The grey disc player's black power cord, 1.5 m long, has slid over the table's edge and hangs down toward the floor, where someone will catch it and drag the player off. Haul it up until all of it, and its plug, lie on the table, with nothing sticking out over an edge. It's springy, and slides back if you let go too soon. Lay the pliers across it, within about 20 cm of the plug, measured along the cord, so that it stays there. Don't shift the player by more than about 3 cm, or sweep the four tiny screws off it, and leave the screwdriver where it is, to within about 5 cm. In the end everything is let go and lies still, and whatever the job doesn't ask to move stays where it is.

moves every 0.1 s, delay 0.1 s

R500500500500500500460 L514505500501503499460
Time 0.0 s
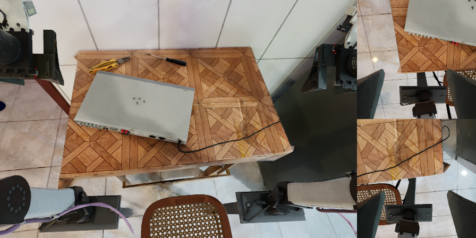C562 R603594326498589546600501501087 L427594322499588548600498506087

R500500500500500500460 L528509501502505499460
R500500500500500500471 L539510500504507498471
R500500500500500500492 L542506498507506498492
L541505497507505498500
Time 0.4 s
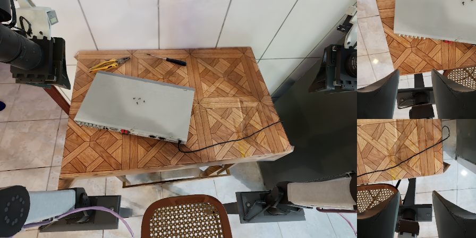C562 R603594326498589546600501501043 L436599323505588547600496497043

L541506497506505498500
L540508498505504498500
L539508499505504498500
L539508499505503498500
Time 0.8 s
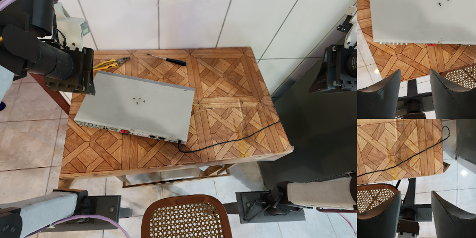C562 R603594326498589546600501501041 L451603323511585551599495487041

L539507499506504498500
L538507498506504498500
L538507498505504497500
L537507499505503497500
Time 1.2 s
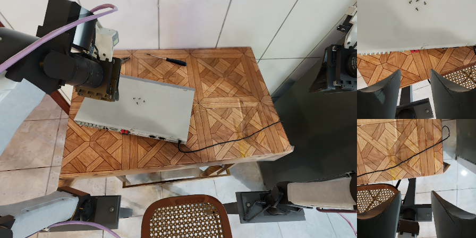C562 R603594326498589546600501501041 L465607323518583553597494478041

L538508499505504497500
L538508499505504498500
L538509500505504498500
L538511501505504498500
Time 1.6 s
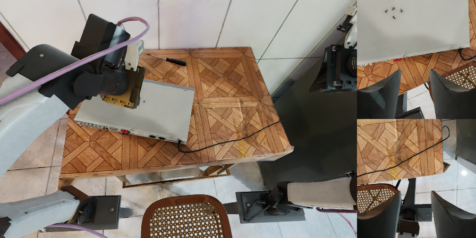C562 R603594326498589546600501501041 L479610322525579555595492469041

L538514501504504499500
L539515501503504499500
L539514502503505499500
L539513501503505499500
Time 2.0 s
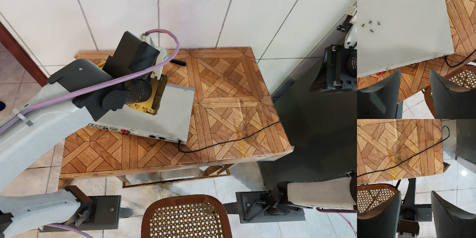C562 R603594326498589546600501501041 L493615322531576557592491461041

L539514501504505499500
L539513501504505499500
L539514501504505499500
L539514501504505499500
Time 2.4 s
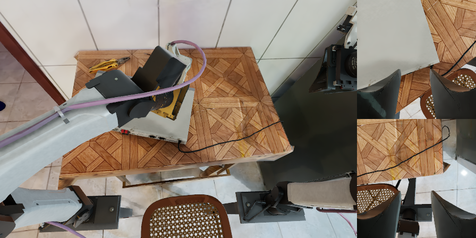C562 R603594326498589546600501501041 L507619322538573557588491453041

L539514500504506499500
R507502501501497498500 L539515500503506500500
R513504503501494496500 L539514501503506499500
R518505504502491494500 L541511502504506499500
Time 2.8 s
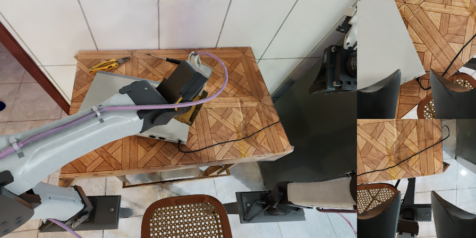C562 R604595326499589545600500502041 L520625322543571556584492446041

R519504505503489493500 L544505503506507497500
R518504505502488493500 L546501504507507496500
R518503504503487493500 L547498505507508496500
R518503505503487494500 L547497505507508497500
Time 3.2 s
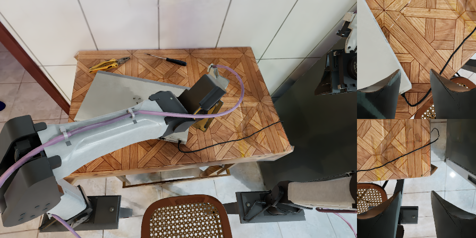C562 R611597328501589546599493510041 L533632321548569554579492439041

R518503504503486494500 L548498505508508497500
R516502505503486494500 L548499504508509496500
R515503505503487494500 L547500503507509496500
R511502504503489495500 L547500503507509497500
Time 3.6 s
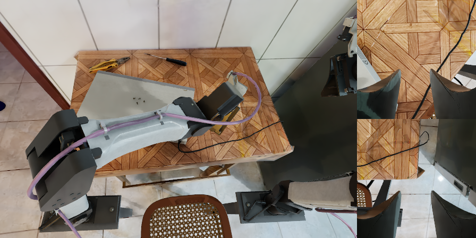C562 R617599329502588547597487520041 L547636321554566552574493433041

R508501503502491496500 L549499503507509496500
R506499503503492497500 L551499502507510496500
R506499504503493498500 L550500501507510496500
R506499503503493498500 L550500500506510496500
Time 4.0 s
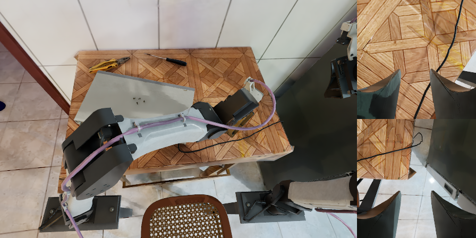C562 R621601329503588548594482527041 L561641322559563551568496427041

R506499503503494498500 L550501499506511496500
R506500503502494498500 L551500500506511495500
R506500503502494498500 L551501499506511495500
R506500504503494498500 L550504499506511496500
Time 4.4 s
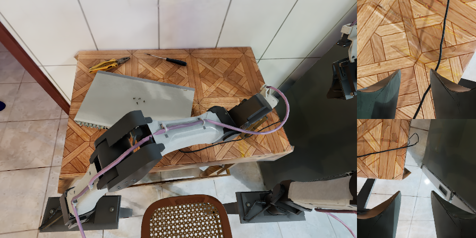C562 R624601330503587549593479531041 L574645323564560549562498421041

R507501504502494498500 L549507499506511496500
R506501504502494498500 L546512501505510496500
R506500504502494498500 L542514502504509496500
R504500504502495499500 L531508501504507496500
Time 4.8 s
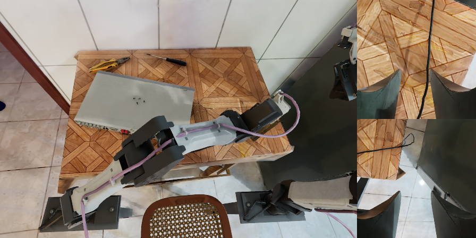C562 R626602330504587550590476535041 L587652324569557545555500416041

R504501504502495499500 L524504500503505497500
R505502505502495499500 L523500499503504496500
R506502504502495499500 L523500500502503496500
R506502504502494499500 L520505499502503497500
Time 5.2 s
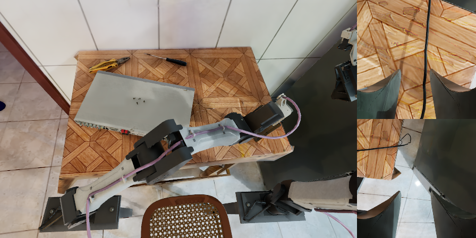C562 R629603331504586550588473538041 L594657326571555544553500415041

R504502504501495500500 L515503498501503498500
R501501504501496500500 L513504498501503499500
R500500504501497501500 L513501498501503498500
R499499503 L513501498501503498500
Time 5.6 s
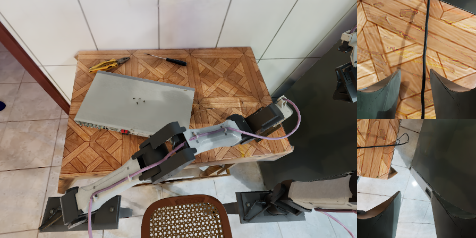C562 R630603331504586550587472541041 L596660326571555544553500415041

R499499503 L511501497501503498500
R499499503 L511501498501503498500
R499499503 L511501498501503498500
R500499502 L512501499501503498500
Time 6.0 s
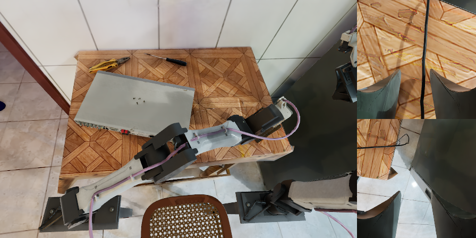C562 R630603331502586551587473542041 L597662327571555544552500415041

R500498502 L511502499501502498500
R500498501 L510500498501502498500
R500498501 L508498498
R501498501 L508495498502502498500
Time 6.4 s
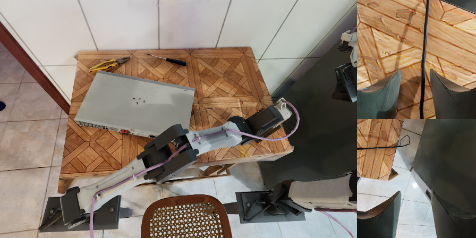C562 R629604331501586551587473542041 L598664327571555544552500415041

R500498501 L508493498502502498500
R500498501 L508494498502502498500
R500498501 L508493498501502498500
R500498501 L506495497
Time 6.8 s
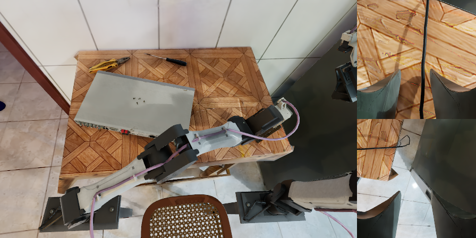C562 R629604331501586551587473542041 L599664327572554544552500415041

R501498501 L504498496
L502501497
R500498500 L501502498
R500498500
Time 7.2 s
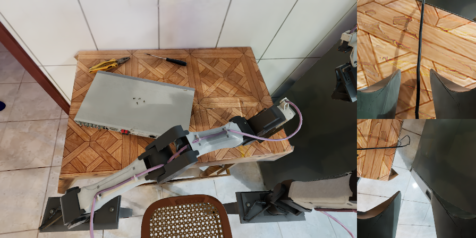C562 R629604331501586551587474542041 L600663327573553543551500414041

R500498500
R500498500
R500498500
hold
hold
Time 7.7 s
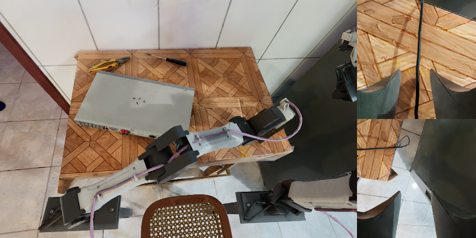C562 R630603332502586551587473542041 L600663326573553543551500414041

hold
hold
L500500499500500500460
L501500498500500500460
L501500498500500500483
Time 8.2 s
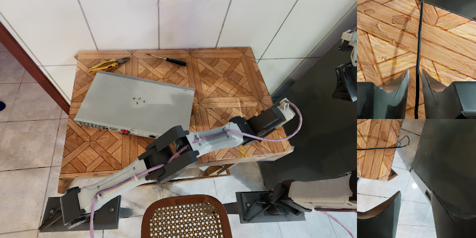C562 R630603332502586551587473542041 L600663326573553543551500414011

hold
hold
hold
R504504501500498499500 L494486499502500497498
R507508502500495499500 L487472500504499494498
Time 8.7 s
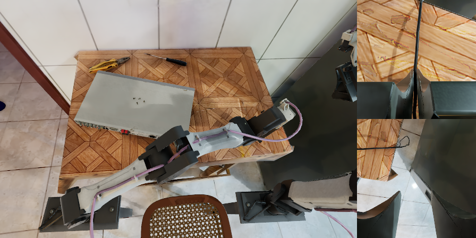C562 R630603332502586551586473542041 L600663326573553543551500414003

R509513503499493499500 L479459499505499493498
R505514501498493500500 L485448502505499492498
R503520501496492501500 L486436504506499490498
R503524502495491502500 L483436505507499490498
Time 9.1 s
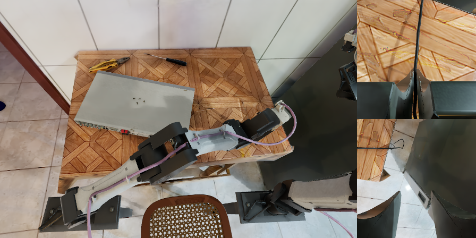C562 R633602333503584554583468546041 L596658324576547544550500414003

R505529502494490502500 L477440504507498491498
R502526501495491502500 L481451504505499493498
R501525501495491502500 L480449505505498492498
R501525501495490502500 L476446506506498491498
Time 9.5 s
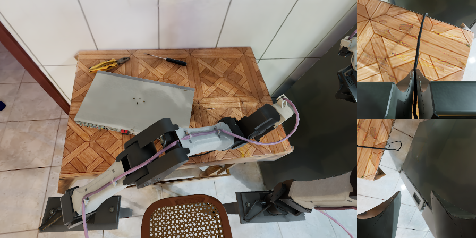C562 R635606334500585553579467552041 L593648323579541545550500413003

R503528502495489502500 L471441507506498490498
R501527501495492503500 L476448509506498492498
R500526501495491503500 L475446510506497491498
R499527501495490503500 L472448508506498491498
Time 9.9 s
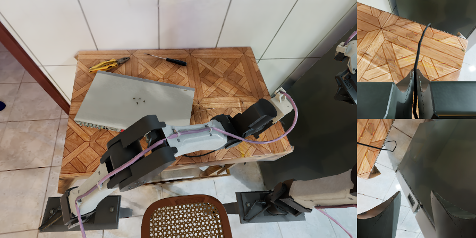C562 R637609335498586551574467559041 L588637323581534548551500414003

R500529501495489502500 L468445506507498490498
R499527500495492503500 L474451507506498491498
R498527499496491503500 L472450507506498491498
R497528500496491502500 L469452506506498491498
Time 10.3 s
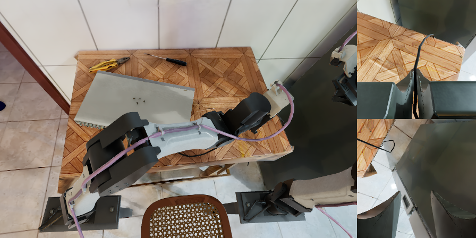C562 R638613336494587550567467566041 L582625324583525550551500414003

R497530500495490502500 L464449505507498490498
R496527499495492503500 L471455506506498491498
R496528499495491503500 L470454505507497491498
R495529500495490503500 L466456504507497490498
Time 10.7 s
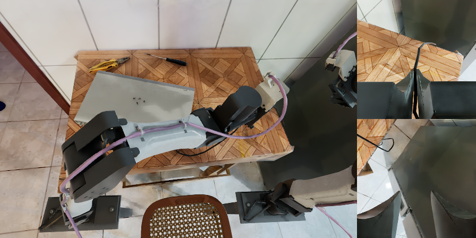C562 R638616337493587548562466571041 L576616324584517552552499415003

R495531500495489503500 L460454503508497490498
R495528499495492503500 L467460504506497491498
R494528498495492503500 L465460504507497491498
R493530499495491503500 L462463503508496490498
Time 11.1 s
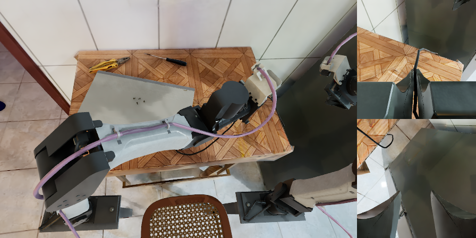C562 R639620338490588546555466576041 L569606325584506554554499416003

R492533499495490503500 L457463503508496490498
R490537499494487503500 L454460503508496490498
R489538499494486502500 L452461502508496491498
R487540500494485502500 L451465501508496491498
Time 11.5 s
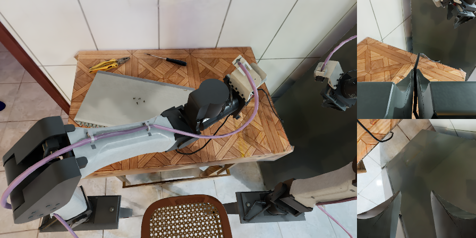C562 R639626339487589543546467582041 L557597325582494557557499418003

R484540500494485502500 L451468500508496491498
R481540500494484502500 L450473500507497491498
R481540500494485502500 L449476500507497491498
R482536499495487502500 L447477500507496492498
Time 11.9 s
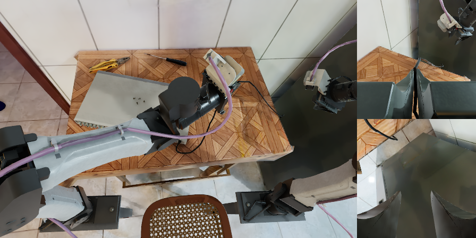C562 R637633340484590540536468588041 L546591326580485559559499419003

R483533497495489503500 L448479498506496493498
R484529495495491503500 L448483498505496493498
R485527495495492503500 L447484498505496493498
R484527495495492503500 L448488497505497494498
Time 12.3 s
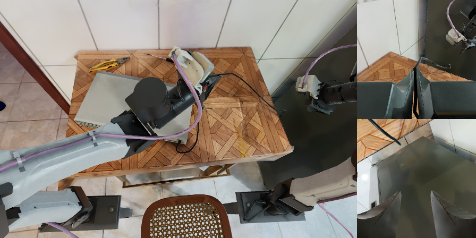C562 R635638342482591537527468591041 L532586327576477561563500422003

R485526495494493503500 L451492496504497494498
R486524493494495504500 L464494495503498495498
R487524493494495503500 L473496495502499496498
R487525493495494503500 L476497496502499497498
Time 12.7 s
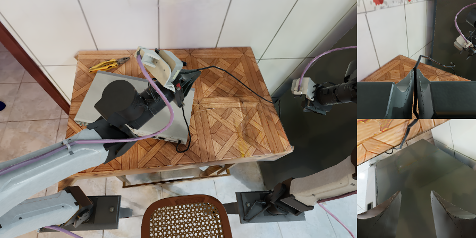C562 R634641342481591536522468592041 L520584328573472563565500424003

R486526494494493503500 L474498496502499497498
R486527493494493503500 L474497496502499496498
R487524493494495503500 L480497495502499496498
R487523492495495503500 L481498495502499497498
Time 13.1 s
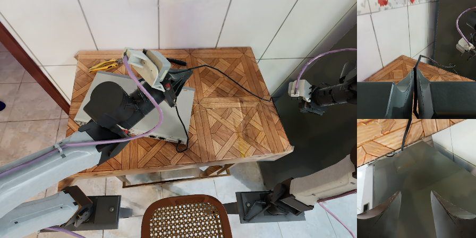C562 R632643343480592534517469593041 L515584328572470563566500425003

R488523492495495503500 L480499495502499497498
R488524491494495503500 L479498496502498497498
R488521491494496503500 L483497495502499497498
R488521491494496503500 L484497496502499497498
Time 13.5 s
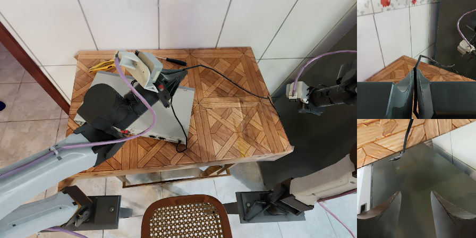C562 R631645343479592533514469594041 L512585328571469563566500425003

R488521492494496503500 L483498496502499497498
R488523491494496503500 L481499496501498497498
R489523491494496502500 L482499495501498497498
R489521491494497503500 L485498495502499497498
